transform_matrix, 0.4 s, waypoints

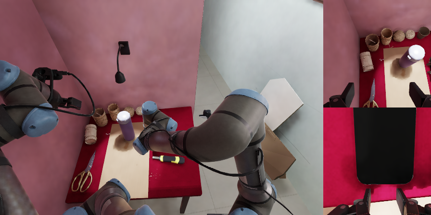R 469 56 20, 0 0 -100, -100 7 0, 44. L 372 363 434, 49 2 -87, 1 -100 -2, 88. Camera -88 -32 937, 67 3 -74, 1 -100 -3
right matrix: -0.074 -0.997 -0.004 0.469 -0.997 0.074 0.002 0.056 -0.001 0.004 -1.000 0.020; gripper: 0.044
left matrix: 0.874 0.009 0.485 0.372 0.000 -1.000 0.019 0.363 0.485 -0.016 -0.874 0.434; gripper: 0.088

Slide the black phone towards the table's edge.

right matrix: -0.072 -0.997 -0.006 0.469 -0.997 0.072 0.000 0.055 0.001 0.006 -1.000 0.013
